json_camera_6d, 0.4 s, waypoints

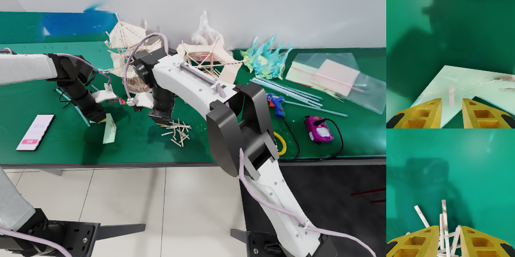R -108 -38 571, -15 46 87, 12 -87 48, 17. L -370 -46 632, 2 51 86, 65 65 -40, 17. Camera 528, -3 -50 -86
{"right": {"position": [-0.108, -0.038, 0.571], "rotation": [-0.981, -0.181, -0.072, 0.125, -0.868, 0.481], "gripper": 0.017}, "left": {"position": [-0.370, -0.046, 0.632], "rotation": [0.758, -0.571, 0.315, 0.652, 0.645, -0.399], "gripper": 0.017}}

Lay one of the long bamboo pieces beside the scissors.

{"right": {"position": [-0.117, -0.025, 0.586], "rotation": [-0.983, -0.147, -0.111, 0.074, -0.865, 0.496], "gripper": 0.017}, "left": {"position": [-0.371, -0.080, 0.593], "rotation": [0.756, -0.609, 0.242, 0.655, 0.687, -0.315], "gripper": 0.018}}
